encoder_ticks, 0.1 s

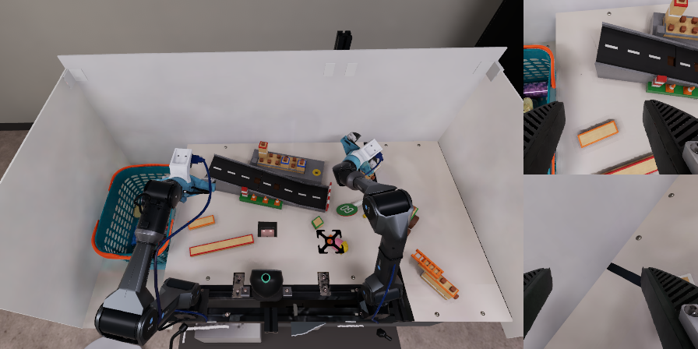R joints 11 112 -66 77 -45 -21, 522 -337 119, 77 -53 -36, -64 -61 -46, 80. L joints -11 59 -65 4 61 -4, 282 253 258, 64 -6 -77, -10 -100 -1, 68. Camera -196 35 1006, 56 2 -83, 0 -100 -2
2179,3328,1301,2923,1540,1813,80,1922,2722,1303,2092,2746,2000,68

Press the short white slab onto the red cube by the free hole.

2203,3356,1325,2940,1435,1724,81,1922,2722,1303,2092,2746,2000,70
